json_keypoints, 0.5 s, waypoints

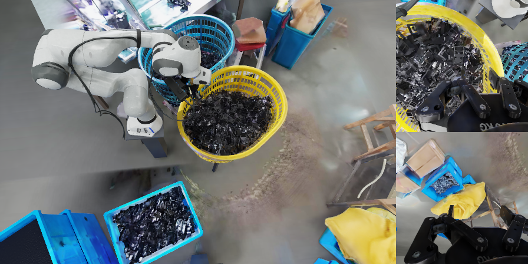R 320 -617 974, 45 -11 -88, 28 96 2, 88. L 244 356 880, 0 0 -100, -25 97 0, 49. Camera 71 -149 1688, 15 37 -92, 93 -38 0
{"right": {"points": [265.5, -603.6, 1079.8, 304.9, -668.4, 972.3, 335.0, -565.1, 975.0]}, "left": {"points": [244.2, 355.7, 999.8, 235.8, 389.0, 879.8, 253.0, 322.1, 879.9]}}

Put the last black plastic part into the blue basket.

{"left": {"points": [231.7, 312.6, 942.4, 223.8, 346.4, 822.5, 239.4, 278.8, 822.4]}}
